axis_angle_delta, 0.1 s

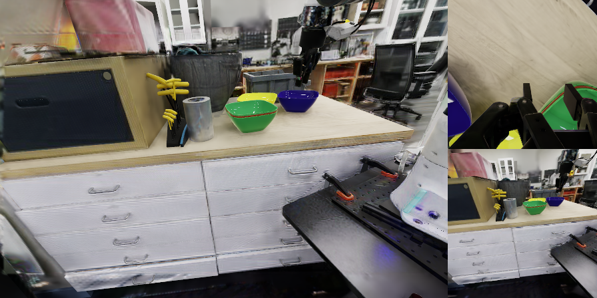R 421 33 192, 20 -5 -98, -28 95 -11, 40. Camera -96 573 308, 82 -33 -47, -42 -91 -8

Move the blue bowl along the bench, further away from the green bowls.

position: 4.6 -3.6 -0.6; rotation: -0.54 0.12 0.84 8.4; gripper: 4.0
